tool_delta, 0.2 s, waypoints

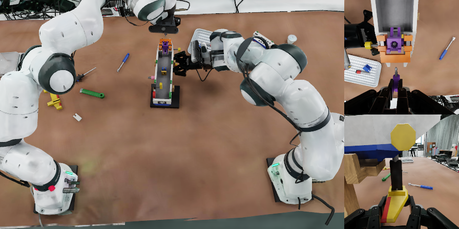R -18 1095 796, -98 22 1, 1 1 100, 48. L -26 925 873, 0 97 25, -100 0 4, 12. Camera 1221, 0 90 43, 100 0 0

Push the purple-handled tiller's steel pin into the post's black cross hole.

R495497500500500500460 L500500500500500500488
